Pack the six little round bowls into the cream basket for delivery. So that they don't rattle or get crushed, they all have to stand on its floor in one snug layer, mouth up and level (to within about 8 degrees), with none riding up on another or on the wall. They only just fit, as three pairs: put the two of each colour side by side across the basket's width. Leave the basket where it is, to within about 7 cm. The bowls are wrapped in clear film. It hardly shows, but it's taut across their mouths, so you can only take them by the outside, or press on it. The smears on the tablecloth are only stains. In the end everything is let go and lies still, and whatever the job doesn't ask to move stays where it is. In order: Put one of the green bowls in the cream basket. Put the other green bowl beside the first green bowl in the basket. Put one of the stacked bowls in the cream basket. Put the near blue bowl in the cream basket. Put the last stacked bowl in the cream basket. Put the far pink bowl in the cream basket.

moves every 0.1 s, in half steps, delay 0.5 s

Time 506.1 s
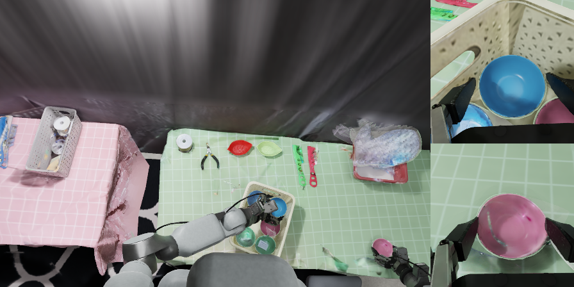C569 R669869285493578562599499511082e633736207 L568867325566568532542501409089e445773267

R496452504
R472458506500496500490 L490486497
R458452507 L483472493e466492507
R449442512500494502490 L483462493e460490507
R461466509500494502490 L496472494
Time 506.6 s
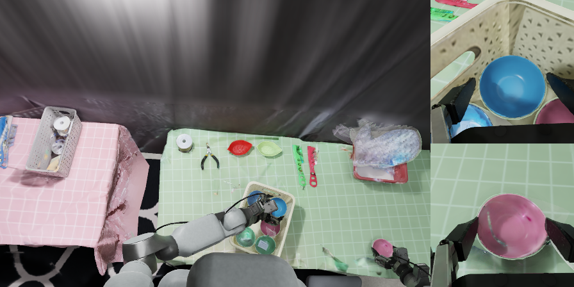C569 R668868284493578562599500511082e634734206 L568867325567568532542501409089e445773267

R460470507 L490472497
R453460510500496500490e514446501 L480468496
R439452515500494502490e515440509 L474462498
R439456517502494502490 L470452497
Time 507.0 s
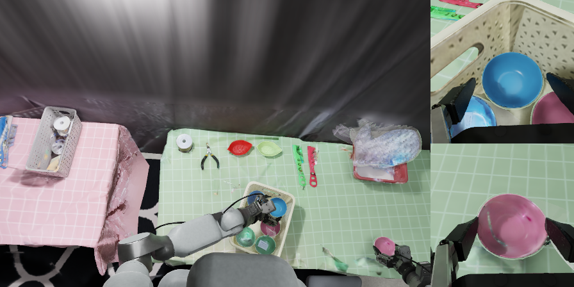C569 R664856285494579561599499512082e640720203 L565865324566568532543501410089e441772267

R433460516502494502490 L463444495
R431468514500494502490 L461442495500500500512
R427472514500494502490 L463440495500500498512
R427480516500494500490 L464446497502500498509
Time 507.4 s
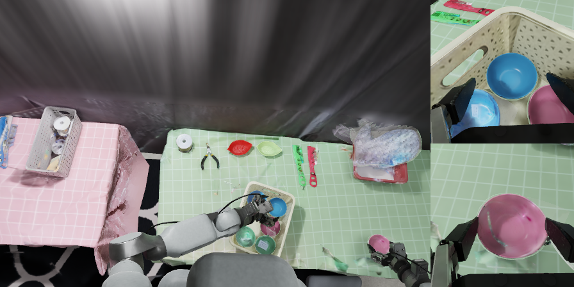C569 R656848287492579561599499515082e643709204 L561859323566568531542501409089e435770267

R425488516500492500490 L461460495
R423492518500492502490 L463470493
R425496518500494502490e500508500 L463476495
R425498516500494502490e498514498 L463480495
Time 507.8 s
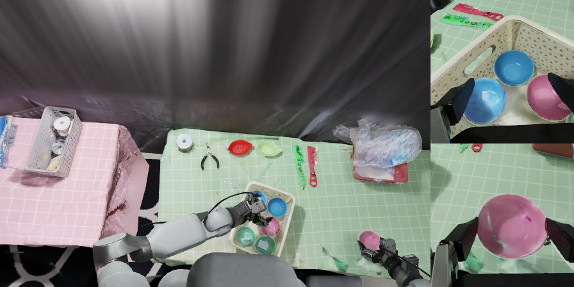C569 R644841289490578561598499518082e645699208 L553850322566569531542501409095e424767265

R425498520502494502490 L463482495
R427498520502494500490 L461486495
R425498518502492500490 L461488495e462474497
R425496520502492502490 L461490493e464474497
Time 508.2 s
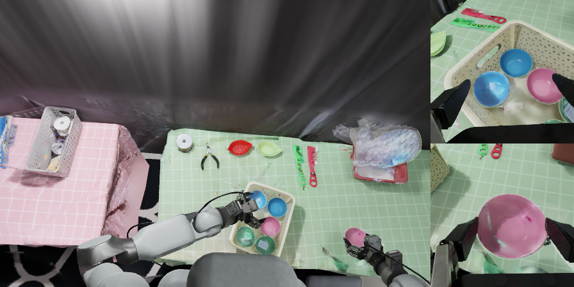C569 R629840292487579560597499523082e646697209 L545843321566568532542502409101e415763263

R427498518 L459490493
R427498520502494502490 L459490493
R425496520500494502490 L461492491
R430496524502494500490 L461492493
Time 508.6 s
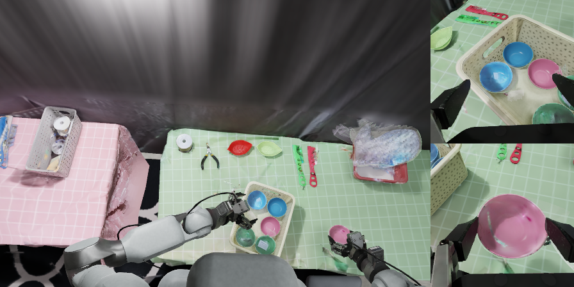C569 R615840294485579560596499527082e646700209 L537841319566568532542501409101e408759261

R426494524502494502490 L461492493
R427498520500494502490 L459492495
R430496522502494500490 L459492495
R430496522502494500490 L459492495
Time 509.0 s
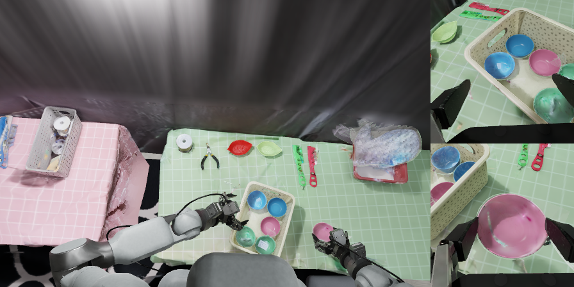C569 R602840296481579559595499531082e644706207 L529840318566568532542502409101e402755260

R427496520502494502490 L459492493
R428496522502494502490e473556488 L459492493
R427498520e471556490 L459492495
R429496520502496502490 L461492495
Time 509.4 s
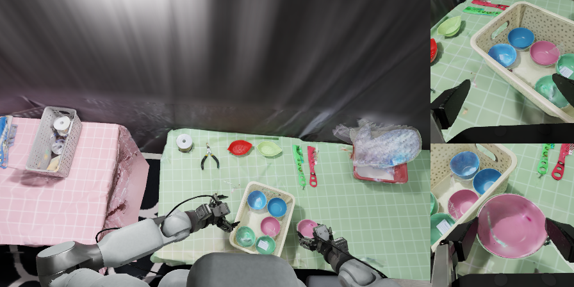C569 R586841300479579557594499535082e641716204 L520839317566568532542501409101e395749257

R429496520502494502490 L461492495
R429498520502494500490 L459492493
R429496520502494500490 L459492495
R433496518502494502490 L463494495e482478479
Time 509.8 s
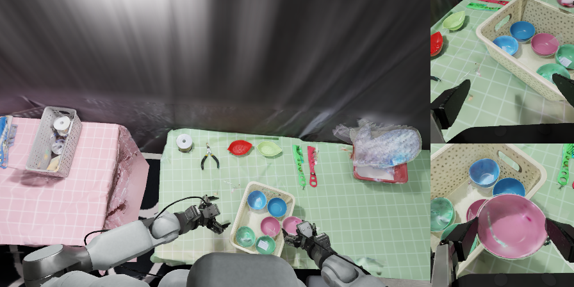C569 R574841302477579556592499539082e637726202 L512838315566568532542501409101e390744255

R447498516502496500490 L470494497e486484481
R459500513500496500490 L476494498
R475498510 L486494501
R483498509 L490494499
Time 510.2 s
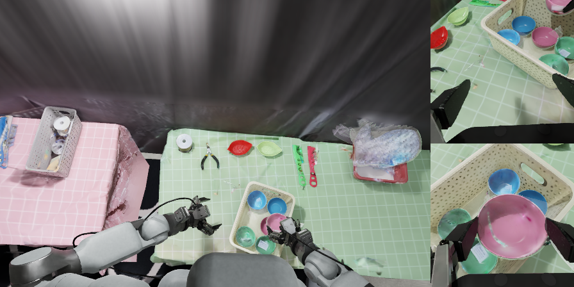C569 R557841305474579556590499543082e630737202 L502837314566568532542501409101e385738252

R480500506 L490494499
R481500508500498500490 L490496499
R485500507e504506520 L492496501
R487500507e506504522 L492496501
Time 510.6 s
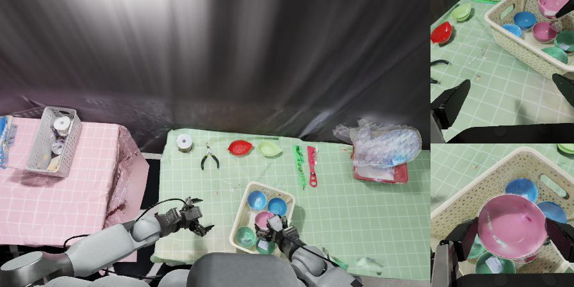C569 R547841308472579555589500546082e626745204 L496836313566568532542501409101e382734249

R488500505 L492496501
R489500507502498500490 L492496501
R489500507 L492496501
R494502504 L496496500
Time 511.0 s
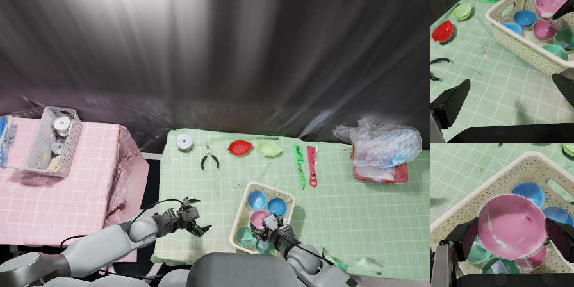C569 R543841308471579555588500547082e624747204 L494836313566568532542501409101e381733249

hold
R502502504e505498510 L502496502
R502500504e505498510 L502496502
R504500504 L502496502
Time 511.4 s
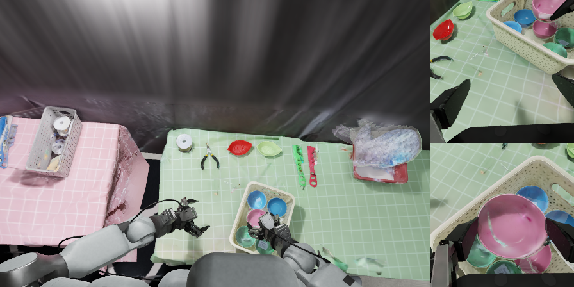C569 R540841309471578555588500548082e624748207 L492836312566568531542501409101e380731248

R504500502
hold
hold
hold
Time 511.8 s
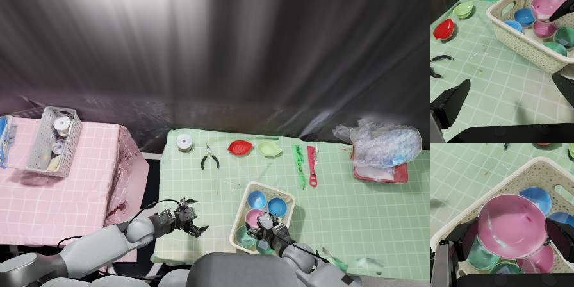C569 R539841309470578555588500548082e624749208 L492836312566568531542501409101e380731248

hold
hold
hold
R496516504
R495532508
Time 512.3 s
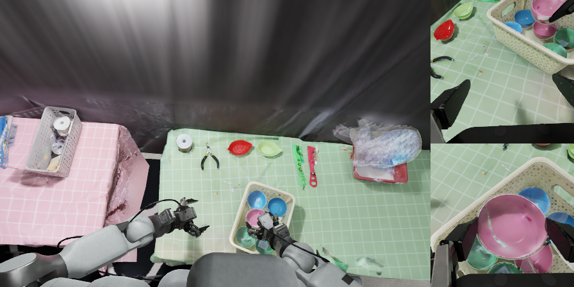C569 R539841309470578555588500548082e624749209 L492835312566568532542501409101e380731248

R493548513
R493556515
R493560513498498498490
R495562510e482526526
R497562508
R498564502
R498556498
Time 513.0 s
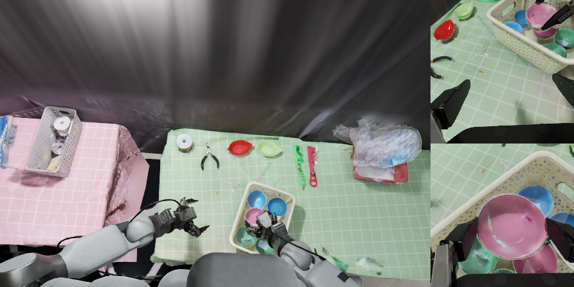C569 R539848312471578555588499548082e622752210 L492835312566568532542501409101e380731248

R500548496
R496530498
R494516499
R494504501500500500514
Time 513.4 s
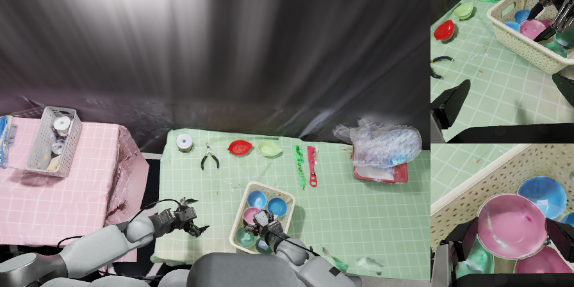C569 R538860314471578555588499548082e617757214 L492835312566568532542501409101e380731248

R496500500500500500508
R496500498500498500506
R496500498
R496500498
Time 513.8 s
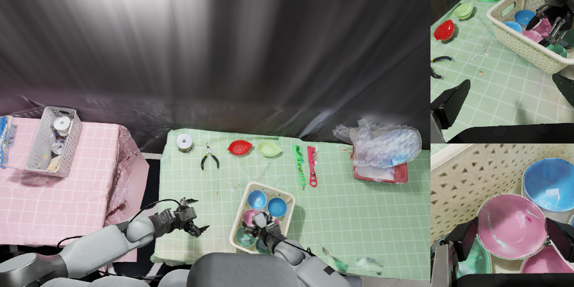C569 R538868314471579554588499548082e614760216 L492835312566568532542501409101e380731248

hold
hold
hold
R505478490
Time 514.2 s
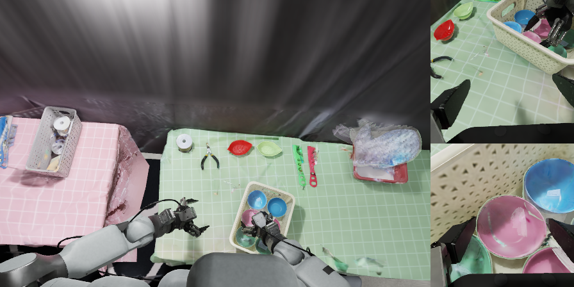C569 R537868314471579555588499548090e614760216 L492835312566568532542501409101e380731248

R510456481
R530432477
R544420478
R552416480502502502510
R548414478502502502510
R550414476500500500507
R548412478
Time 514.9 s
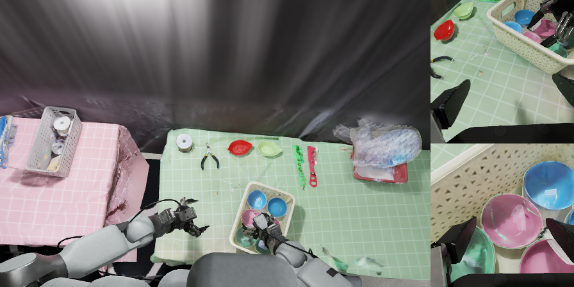C569 R539863311471579554587499549090e618756214 L492835312566568532542501409101e380731248

R548414480e551400490
R548416478e550390500
R543426480
R535438483
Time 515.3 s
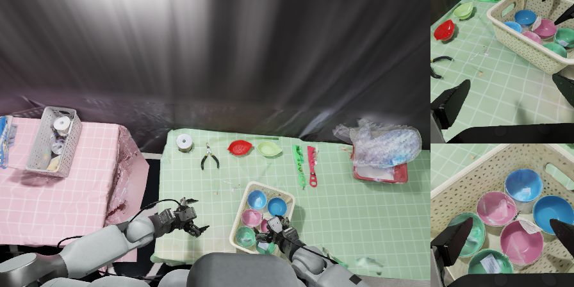C569 R550847306471579554588499548099e630741210 L492835312566568532542501409101e380731248

R517466489
R504488496
hold
hold
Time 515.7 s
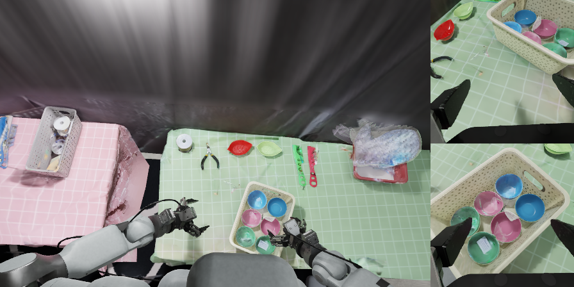C569 R561830302471579554588500548100e641722209 L492835312566568532542501409101e380731248

hold
hold
hold
hold
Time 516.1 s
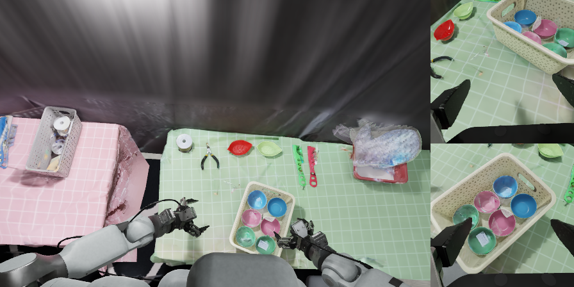C569 R564824300471579554587499549100e645710213 L492835312566568532542501409101e380731248

hold
hold
hold
hold
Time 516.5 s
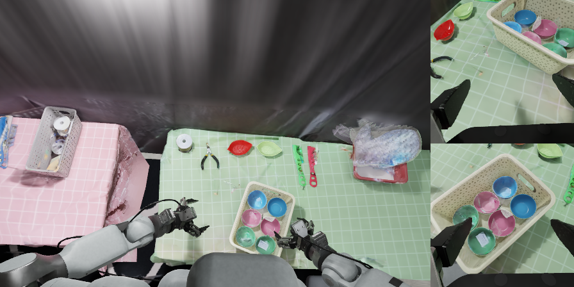C569 R564824300471579554587499549100e645710213 L492835312566568532542501409101e380731248

hold
hold
hold
hold
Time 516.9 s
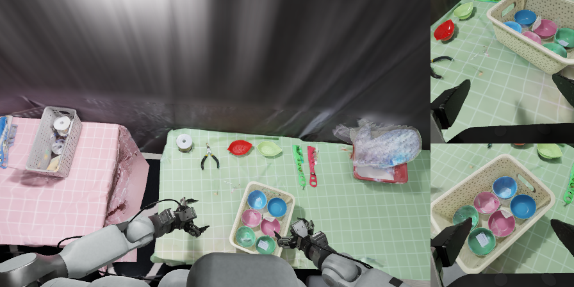C569 R564824300471579554587499548100e645710213 L492835312566568532542501409101e380731248

hold
hold
hold
hold
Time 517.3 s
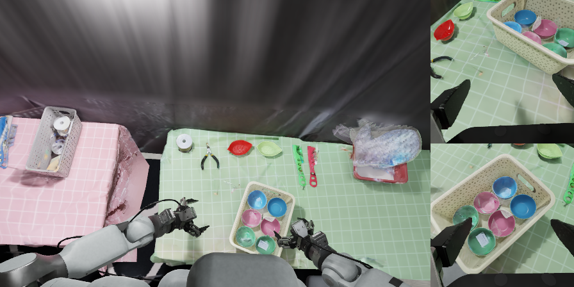C569 R564824300471579554587499548100e645710213 L492835312566568532542501409101e380731248

done
